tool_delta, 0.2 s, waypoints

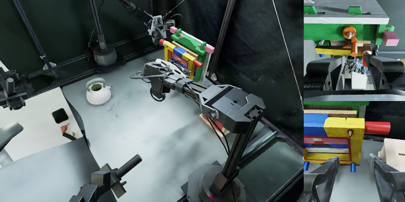R 129 551 641, 63 52 58, 68 -1 -73, 47. L 56 553 865, 38 0 -93, 1 -100 1, 33. Camera 794, -1 76 65, 100 1 0

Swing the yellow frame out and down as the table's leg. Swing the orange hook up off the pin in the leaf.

R511503506499502502501 L500500500500500500501
